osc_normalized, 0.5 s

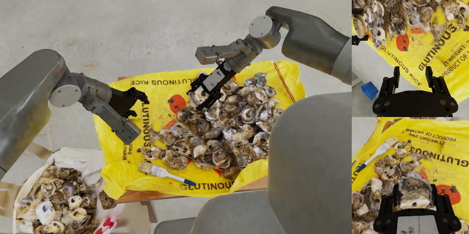R 440 51 157, -27 70 -66, 94 34 -3, 53. L 413 222 181, 26 -51 -82, -36 73 -57, 45. Camera 7 158 782, 51 -5 -86, -10 -99 0

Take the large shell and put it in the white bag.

[-0.012, 0.143, -0.008, 0.137, 0.006, 0.118, 0.65, 0.039, -0.466, 0.114, -0.222, -0.098, -0.038, -0.29]
